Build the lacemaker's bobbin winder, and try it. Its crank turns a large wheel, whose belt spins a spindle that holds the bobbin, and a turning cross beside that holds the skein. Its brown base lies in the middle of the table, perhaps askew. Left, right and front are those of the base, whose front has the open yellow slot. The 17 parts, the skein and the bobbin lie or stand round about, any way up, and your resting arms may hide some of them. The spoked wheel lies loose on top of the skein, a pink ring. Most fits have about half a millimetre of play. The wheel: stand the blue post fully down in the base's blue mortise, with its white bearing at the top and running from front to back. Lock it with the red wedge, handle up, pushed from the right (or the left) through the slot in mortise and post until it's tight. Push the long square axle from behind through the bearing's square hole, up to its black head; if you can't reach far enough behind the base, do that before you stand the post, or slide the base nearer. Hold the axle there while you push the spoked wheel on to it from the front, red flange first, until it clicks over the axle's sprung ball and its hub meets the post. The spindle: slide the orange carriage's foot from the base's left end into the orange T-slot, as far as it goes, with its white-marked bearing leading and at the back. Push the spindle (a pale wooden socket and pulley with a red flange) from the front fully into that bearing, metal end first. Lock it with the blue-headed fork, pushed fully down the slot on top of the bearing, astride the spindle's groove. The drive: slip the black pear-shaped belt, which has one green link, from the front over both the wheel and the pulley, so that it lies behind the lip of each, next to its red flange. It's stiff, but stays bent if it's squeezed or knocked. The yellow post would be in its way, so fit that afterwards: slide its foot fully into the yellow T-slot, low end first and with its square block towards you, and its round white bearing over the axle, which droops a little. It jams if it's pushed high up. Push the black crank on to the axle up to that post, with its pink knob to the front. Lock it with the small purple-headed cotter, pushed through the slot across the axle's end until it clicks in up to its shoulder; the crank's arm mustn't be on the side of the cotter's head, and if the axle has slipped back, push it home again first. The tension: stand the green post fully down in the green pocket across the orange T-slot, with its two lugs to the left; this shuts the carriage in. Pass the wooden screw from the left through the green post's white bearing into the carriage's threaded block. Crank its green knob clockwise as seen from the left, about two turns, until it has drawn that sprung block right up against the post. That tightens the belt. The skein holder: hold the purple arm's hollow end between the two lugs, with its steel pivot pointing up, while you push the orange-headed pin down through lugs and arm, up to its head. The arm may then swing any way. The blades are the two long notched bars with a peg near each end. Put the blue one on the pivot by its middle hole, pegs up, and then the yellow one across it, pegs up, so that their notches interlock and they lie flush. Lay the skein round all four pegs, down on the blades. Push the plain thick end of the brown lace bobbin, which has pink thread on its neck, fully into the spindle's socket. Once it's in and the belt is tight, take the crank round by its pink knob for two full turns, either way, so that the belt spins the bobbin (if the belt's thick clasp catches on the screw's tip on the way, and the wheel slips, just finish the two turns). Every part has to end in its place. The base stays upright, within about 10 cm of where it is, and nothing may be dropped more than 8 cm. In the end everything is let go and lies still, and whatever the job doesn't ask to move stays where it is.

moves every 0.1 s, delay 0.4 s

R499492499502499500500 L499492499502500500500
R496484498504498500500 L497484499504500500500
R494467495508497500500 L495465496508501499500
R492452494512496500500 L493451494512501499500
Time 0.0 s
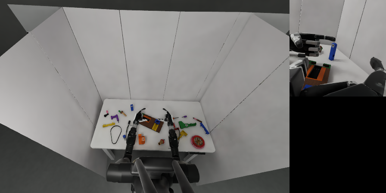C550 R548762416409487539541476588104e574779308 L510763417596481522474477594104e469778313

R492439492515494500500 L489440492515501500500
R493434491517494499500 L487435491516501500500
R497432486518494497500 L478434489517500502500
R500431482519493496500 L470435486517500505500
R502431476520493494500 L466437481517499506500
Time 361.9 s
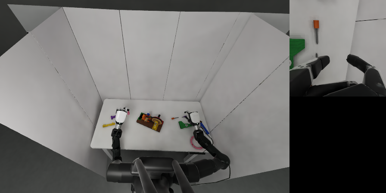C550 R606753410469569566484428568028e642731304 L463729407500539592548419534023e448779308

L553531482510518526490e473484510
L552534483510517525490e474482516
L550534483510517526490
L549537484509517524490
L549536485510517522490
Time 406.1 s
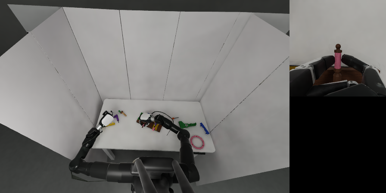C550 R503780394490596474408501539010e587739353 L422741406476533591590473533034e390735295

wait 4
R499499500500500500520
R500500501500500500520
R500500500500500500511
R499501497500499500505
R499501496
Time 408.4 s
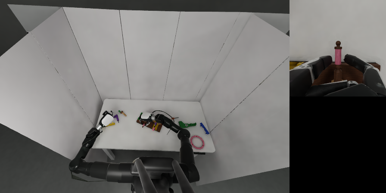C550 R505779395490596474408501539019e588737353 L422741406476533591590473533034e390735295

R525441515505507499538
R532441518505510498519
R538443519506512497505
R545451520506514497500
R550457519507514496500
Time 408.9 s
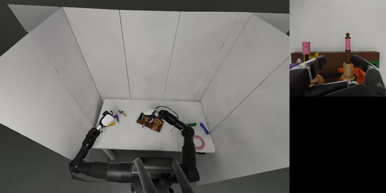C550 R513762398490596475410502543045e595729355 L422741406476533591590473533034e390735295

R557468517506516495500
R561475516506517494500
R565489513506517493500
R566499510506517493500
R565510505505517493500
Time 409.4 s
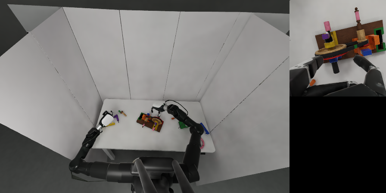C550 R534740405492598484422504562053e608715353 L422741406476533591590473533034e390735295

R564518502504516493500
R562527498503515493500
R561532496503515493500e524524471
R558538493502514493500e521531470
R554542489501513495500
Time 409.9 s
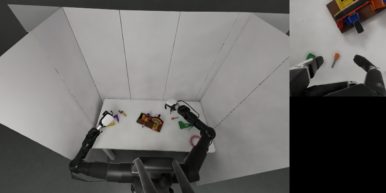C550 R564737410500600496444504583053e623711343 L422741406476533591590473533034e390735295

R551547489501513495500
R550549489502513494500
R544555487501511495500
R541559485500510497500
R533561485499509497500
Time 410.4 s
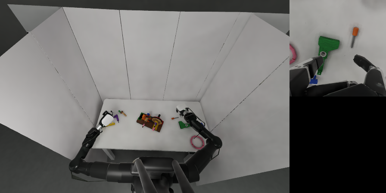C550 R592752408513599501466503594053e633720329 L422741406476533591590473533034e390735295

R530561486499508497500e492543472
R516554489499505499500e488540478
R508548490498503501500
R502532494
R501519497
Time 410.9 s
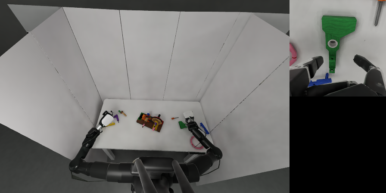C550 R613773404525597504483500598053e635736316 L422741406476533591590473533034e390735295

R500508500e490515496
R499503501e491513497
R497504499
R499503499
hold
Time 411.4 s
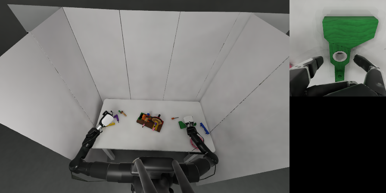C550 R617789401525597503486501599053e632747310 L422741406476533591590473533034e390735295

hold
R500504500
R500506500
R500508499
R499508500e487517495
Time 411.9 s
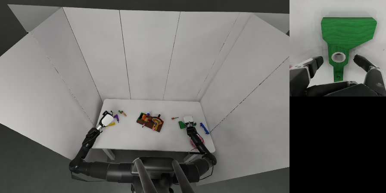C550 R617789401525597503486501599053e630750309 L422741406476533591590473533034e390735295

R499509500e484520495
R497510498
R499509498
R500506500
R499503501e491510498
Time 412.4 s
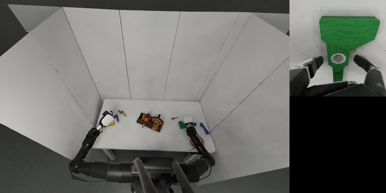C550 R617792402526596503486501599053e628753308 L422741406476533591590473533034e390735295

Re491509499
R498502500
R500502499
hold
hold
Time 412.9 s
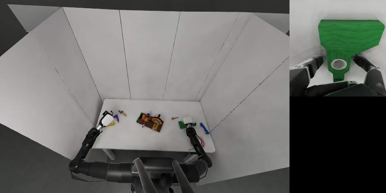C550 R617794401526597503486501599053e624757307 L422741406476533591590473533034e390735295

hold
R500499501499500500493
R500499502500500500493
R501500501500500500486
R501500501500500500488e493507500
R500500501500500500460e493507500
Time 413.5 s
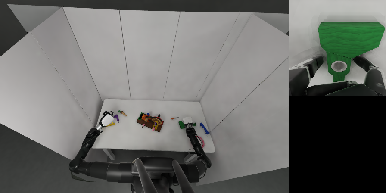C550 R617795401525597502486501599053e623758307 L422741406476533591590473533034e390735295

R498501500500500501464
R499502499499499500467
R499501500499500500467
R499501500500500500467
hold
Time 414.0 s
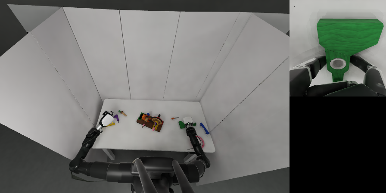C550 R618794402525597503487501599037e622759307 L422741406476533591590473533034e390735295

hold
hold
hold
hold
hold
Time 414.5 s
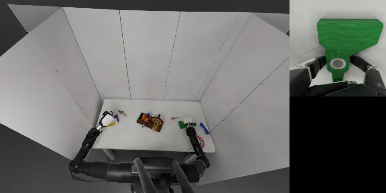C550 R618794402525597503487501599037e621759307 L422741406476533591590473533034e390735295

R501496500
R502491500
R502482500
R501474501
R493465504503497503490e502495505
R486458508506495507490e502496506
R470457510508492515490
R458459510509488520490
R454460507510488522490
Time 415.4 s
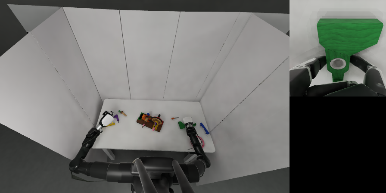C550 R616791400523597500485504599037e622759308 L422741406476533591590473533034e390735295

R453460505511489523490
R452459501510490524490
R453458498509491524490
R456456496508493525490
R457454494508494526490
